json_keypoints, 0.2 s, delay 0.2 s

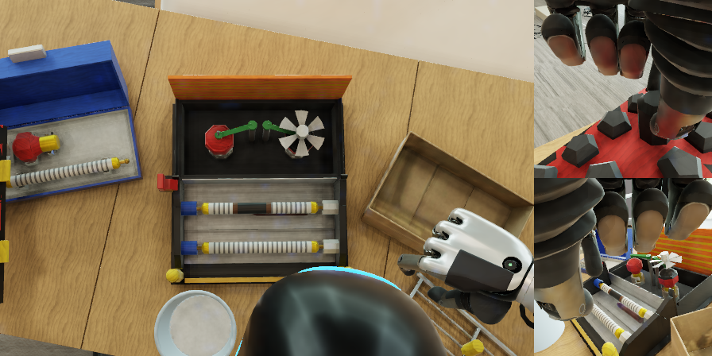R 181 -152 206, -27 31 -91, -53 -84 -12, 24, tips -11 -87 136, -12 -123 137, 0 -89 87, 13 -92 84, 29 -94 79. L 162 379 206, 17 -20 -96, 52 85 -8, 23, tips -7 86 142, -9 121 144, 3 86 87, 16 91 87, 32 92 84. Camera 149 27 879, 16 0 -99, 18 -98 3
{"right": {"points": [213.8, -189.0, 315.8, 192.9, -133.8, 209.0, 169.6, -170.4, 203.7], "thumb": [-10.9, -87.1, 135.6], "index": [-11.6, -122.9, 137.1], "middle": [-0.1, -88.7, 86.8], "ring": [13.2, -91.7, 84.0], "little": [29.4, -94.1, 78.9]}, "left": {"points": [141.3, 403.2, 321.5, 173.0, 397.3, 204.0, 150.4, 360.8, 207.6], "thumb": [-7.1, 86.4, 141.8], "index": [-8.7, 121.4, 144.5], "middle": [3.3, 85.7, 87.4], "ring": [16.4, 91.0, 87.2], "little": [32.0, 91.9, 84.0]}}

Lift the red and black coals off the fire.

{"right": {"points": [213.7, -188.7, 315.9, 192.2, -134.5, 209.0, 170.0, -169.4, 203.9], "thumb": [-11.0, -87.0, 135.7]}, "left": {"points": [107.2, 424.7, 305.2, 124.3, 438.6, 186.8, 116.8, 420.2, 185.2], "thumb": [-7.1, 86.3, 141.8], "index": [-8.7, 121.3, 144.5]}}
